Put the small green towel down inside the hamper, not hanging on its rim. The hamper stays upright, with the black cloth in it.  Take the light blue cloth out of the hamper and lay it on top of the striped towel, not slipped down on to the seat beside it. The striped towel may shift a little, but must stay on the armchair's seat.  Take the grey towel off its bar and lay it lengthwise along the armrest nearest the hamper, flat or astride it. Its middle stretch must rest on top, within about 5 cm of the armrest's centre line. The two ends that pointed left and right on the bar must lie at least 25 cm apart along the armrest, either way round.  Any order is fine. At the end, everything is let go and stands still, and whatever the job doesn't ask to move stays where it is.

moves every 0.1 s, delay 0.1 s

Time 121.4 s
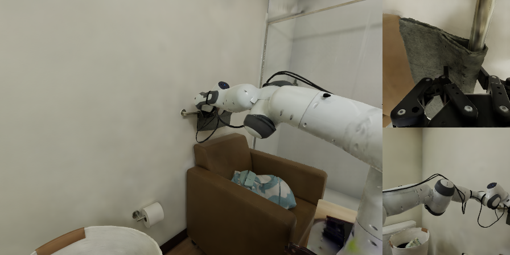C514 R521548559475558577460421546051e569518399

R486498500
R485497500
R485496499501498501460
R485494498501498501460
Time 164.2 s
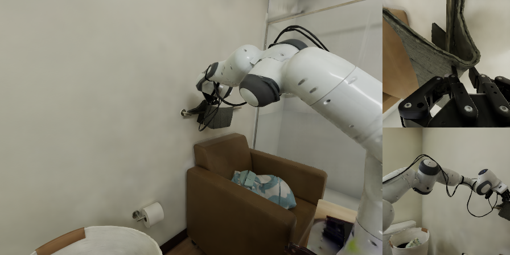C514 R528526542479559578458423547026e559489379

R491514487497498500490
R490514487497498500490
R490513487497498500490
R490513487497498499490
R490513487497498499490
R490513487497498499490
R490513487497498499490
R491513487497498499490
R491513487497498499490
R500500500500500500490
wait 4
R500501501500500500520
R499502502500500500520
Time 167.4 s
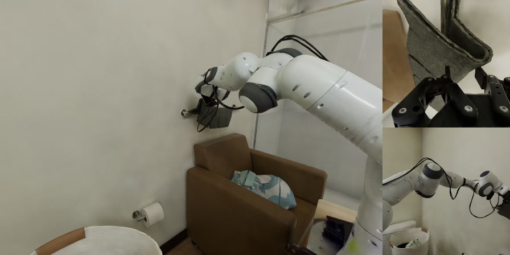C514 R525527547478557579459421545046e560494384

R506517505497501499500
R506517504497501498500
R506517503497501498500
R506516502497501498500
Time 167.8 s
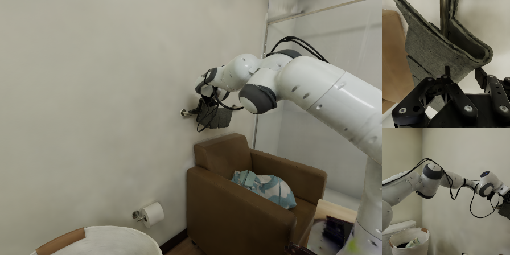C514 R525527547478557579459421545046e560495384

R506516502497501498500
R506516502497501498500
R506516502497501498500
R506516502497501498500
R506516502497501498500
R506516502497501498500
R506516502497501498500
R506516502497501498500
R504506500497501498500
R502496498497501498500
R502496498498501498500
R502496498
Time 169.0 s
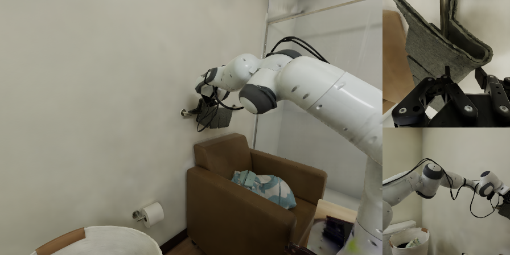C514 R524527547477558578459421546046e560495384

R502497498499501498538
R503497498499501498538
R503497498499501498535
R503495499500502498526
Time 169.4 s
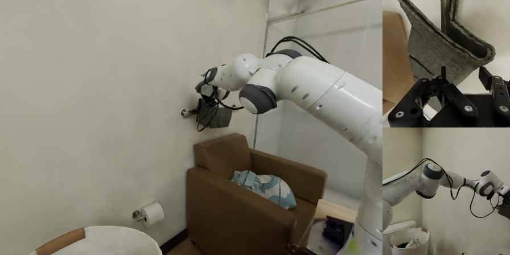C514 R524527547478559578458422547067e560495384

R503495500500502499516
R503497500500501499507
R503500500
R503502501
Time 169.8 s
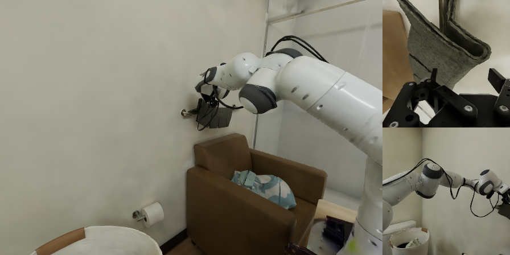C514 R524526547479559578458423547084e560495384

R502502501
R502502500
hold
hold
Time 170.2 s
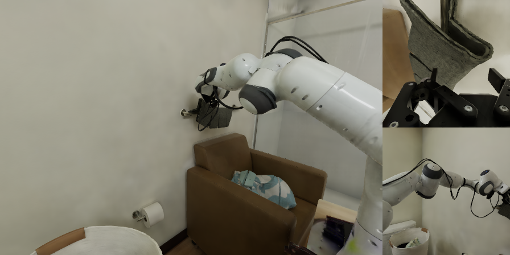C514 R525526547479559578458423548084e560495384

hold
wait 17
R501493492502498494500
R503486484503497487500
R504481477504496481500
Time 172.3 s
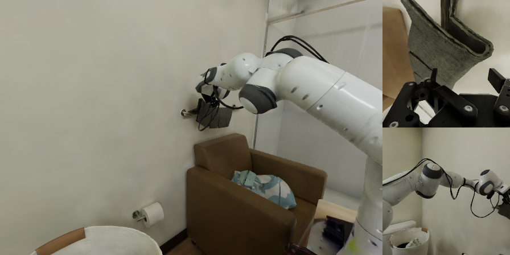C514 R526525546481559579454424546084e559494382

R503479472504496478500
R499484474505496477482
R497489477505496476482
R493495482505496476485
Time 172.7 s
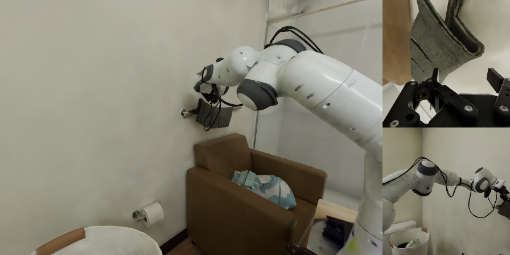C514 R525519540489558581437433539070e555491376

R489498486505496476495
R488498491506496477500
R488499495506497478500
R489499497506498481500
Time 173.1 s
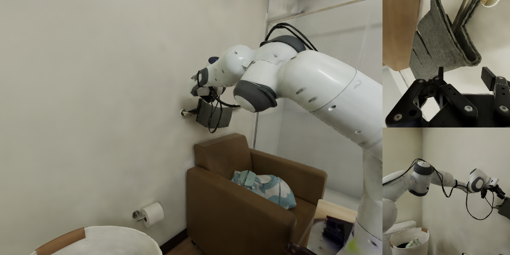C514 R521520535496557582423447534065e551491371

R493498499505499486500
R493496500505499487500
R493495500505499488500
R491494499505498487500
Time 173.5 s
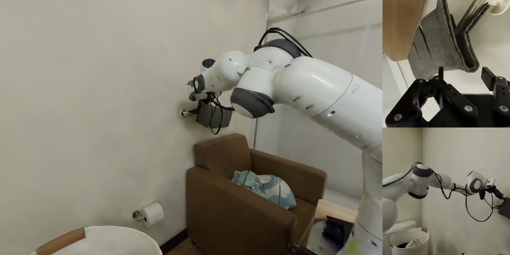C514 R519521534502555584416456531065e548495369

R489494498505498486500
R489494498505498488500
R492495499504499491500
R494495501504500494500
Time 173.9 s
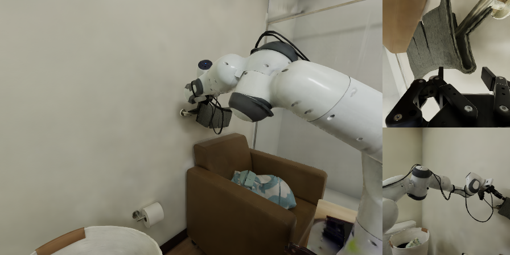C514 R517521533504553585412462528065e546496368

R496494502503500496500
R497493502503500497500
R496493502503500497500
R495494501503500497500
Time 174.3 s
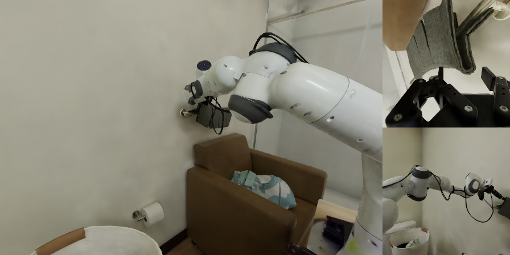C514 R518520533506552585411463528065e546497368

R495497501
R495499501
R497500502
R499499502
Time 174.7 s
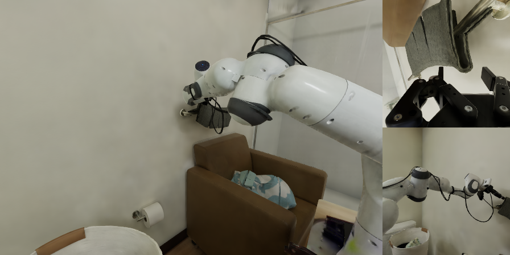C514 R516520533507550586410466527065e545498367

R501499502
R501499502
R501499502
hold
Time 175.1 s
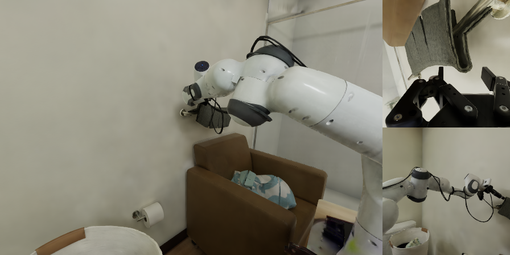C514 R516519533507550587410465527065e545499367

hold
hold
hold
hold
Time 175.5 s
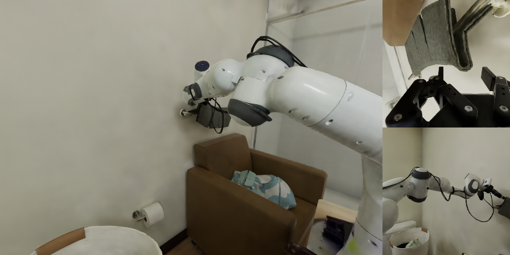C514 R517519534507549587411465527065e545499368

R499502499
R499502499
R495508508
R491514517
R492518524
R494520528
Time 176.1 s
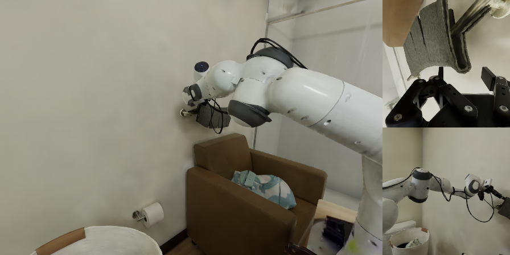C514 R515521536506549587411464527065e546501371

R498518527
R499515524
R500512520
R501509516
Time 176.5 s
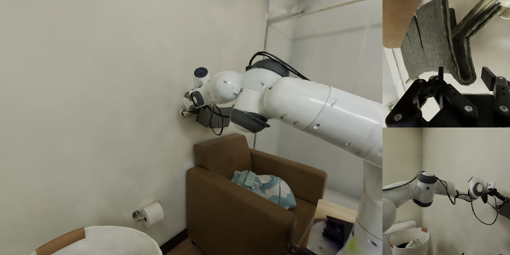C514 R516526545507549587411464527065e550507379

R500507513
R499505508
R499505506
R499506506
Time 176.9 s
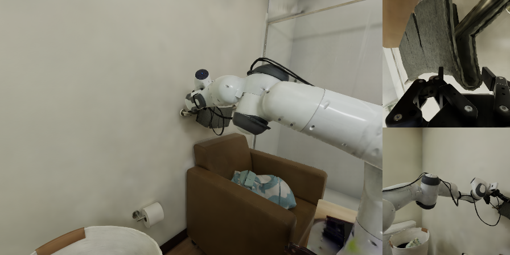C514 R517527548507549587411464527065e552509383

R500507506
R501508507
R501507506
R499506504
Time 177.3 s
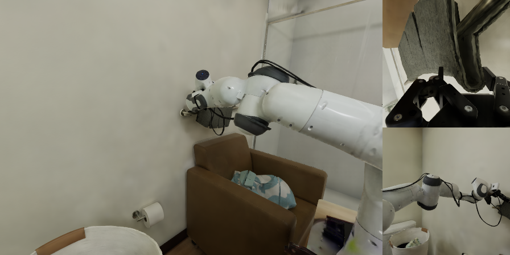C514 R518527550507549587411464527065e554510385

R498505502
R497504500
R497504499
R497505498
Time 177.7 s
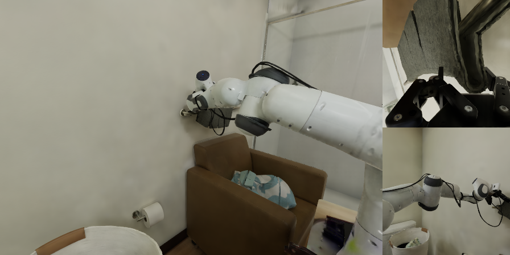C514 R518528550506548587411464527065e555511386

R498505498
R498504499
R499502499
hold
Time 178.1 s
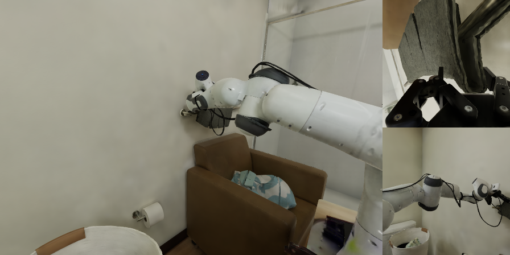C514 R518529550507550586411464527065e555511386

hold
hold
R500500500500500500460
R500500500500500500460
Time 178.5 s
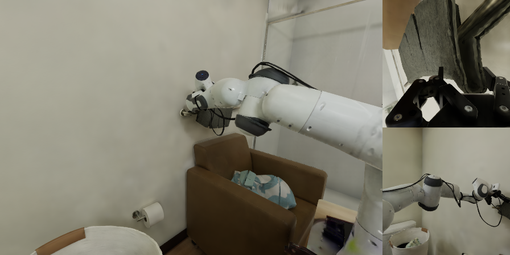C514 R518529550507550586411465527063e555511386

R500500500500500500460
R500500500500500500460
R500500500500500500460
R498500500500499501460
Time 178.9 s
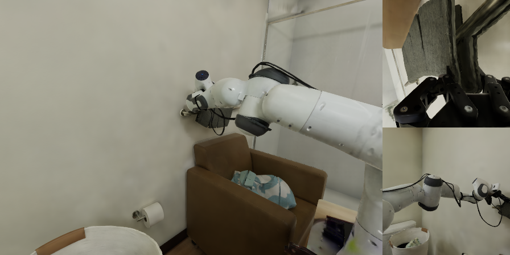C514 R519529550508550586410466528040e555511386

R496500500500499502460
R493500499500499502461
R492499499500499503462
R492499498500499503462
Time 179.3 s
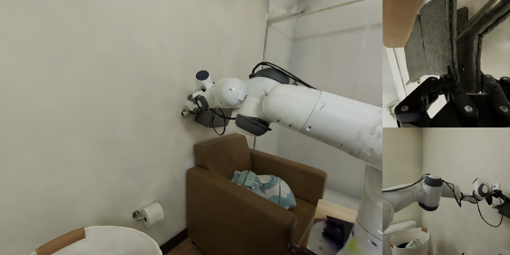C514 R520529550509550586410466529038e555511387

R492499498
R492499498
R492499498
R492499498
R492499498
R492499498
R492499498
R492499498
R492499498
R492499498
R492499498
R492499498
R492499498
R492499498
R492499498
R492499498
R492499498
R494490496500497500490
R496480494499495497490
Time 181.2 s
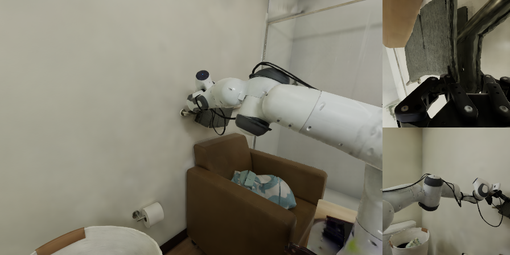C514 R520529550509550586410467529038e555510387

R498471491498493495490
R499462489498491493490
R500458486498491493490
R503460483496491493490
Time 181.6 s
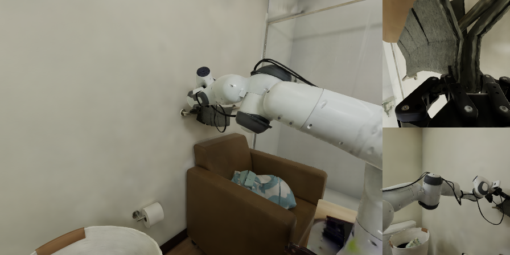C514 R520521550507550586407472523036e556507386

R506464479494490491490
R508466476493489490490
R508467474492488490490
R509468471491488490490
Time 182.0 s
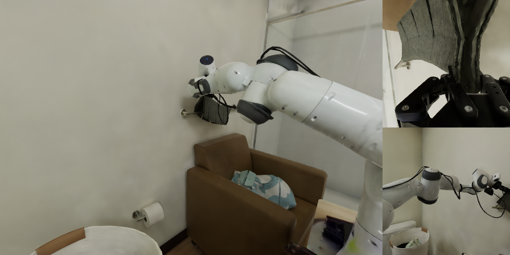C514 R521508547504551586403481516036e557499383

R508469470491487490490
R508471469490487490490
R506483475492490493490
R503495480494493496490
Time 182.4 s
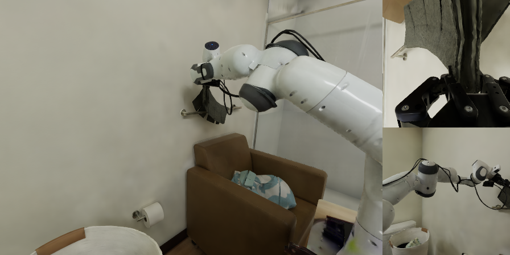C514 R524497542501556583401491507036e559491380

R501505486495496498490
R500511489496497498490
R500511490497498499490
R500509491498498499490
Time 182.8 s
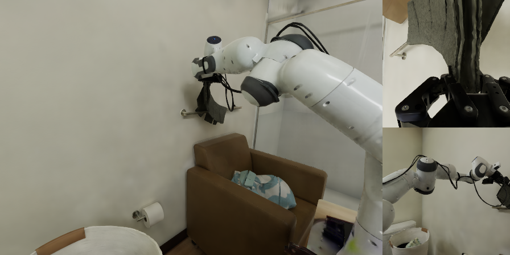C514 R524496540500558582400493505036e559488378

R501506492
R504504494
R506502498
R506500501
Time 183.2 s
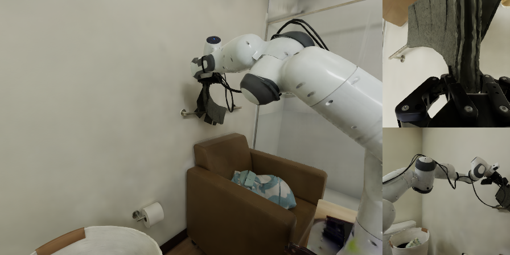C514 R523498538499560580400494503036e559486376

R504500502
R501500502
R499499502
R498499501
